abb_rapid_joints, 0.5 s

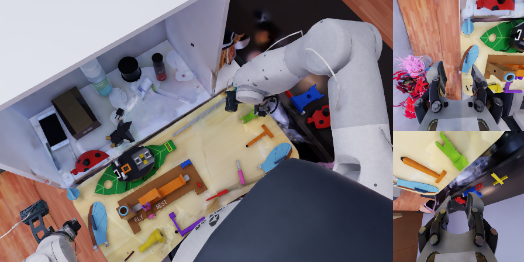R joints 16 -62 -80 -92 16 4 44, 335 -398 102, -13 -35 -93, 71 -68 15, 34. L joints 103 -42 -76 -110 43 22 -57, 365 351 142, 42 0 -91, 0 -100 0, 59. Camera 131 39 1150, 25 -17 -95, -57 -82 0
T_ROB_R: MoveAbsJ [15.9,-61.9,-80.3,-91.9,15.6,3.8,44.0], vmax, fine, tool0;
T_ROB_R: g_MoveTo 33.5;
T_ROB_L: MoveAbsJ [102.7,-41.8,-76.1,-110.5,42.5,21.6,-57.1], vmax, fine, tool0;
T_ROB_L: g_MoveTo 59.4;

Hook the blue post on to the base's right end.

T_ROB_R: MoveAbsJ [19.7,-48.0,-83.6,-91.5,15.3,6.4,34.8], vmax, fine, tool0;
T_ROB_R: g_MoveTo 32.1;
T_ROB_L: g_MoveTo 60.4;
